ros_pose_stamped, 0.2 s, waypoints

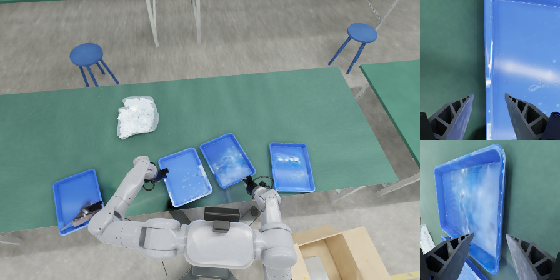R 374 -154 82, 58 37 -72, -63 -36 -69, 40. L 356 319 76, 10 -20 -97, 42 -88 23, 39. Camera -87 45 1406, 48 1 -88, 6 -100 2
right_pose: {position: {x: 0.3741, y: -0.1535, z: 0.0824}, orientation: {x: -0.805, y: 0.462, z: -0.172, w: 0.330}}
right_gripper: {position: 0.0396}
left_pose: {position: {x: 0.3564, y: 0.3187, z: 0.0757}, orientation: {x: 0.968, y: 0.223, z: 0.028, w: 0.111}}
left_gripper: {position: 0.0390}

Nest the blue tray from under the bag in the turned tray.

right_pose: {position: {x: 0.3718, y: -0.1833, z: 0.0814}, orientation: {x: -0.803, y: 0.486, z: -0.163, w: 0.305}}
left_pose: {position: {x: 0.3567, y: 0.3155, z: 0.0590}, orientation: {x: 0.968, y: 0.223, z: 0.028, w: 0.111}}
left_gripper: {position: 0.0385}
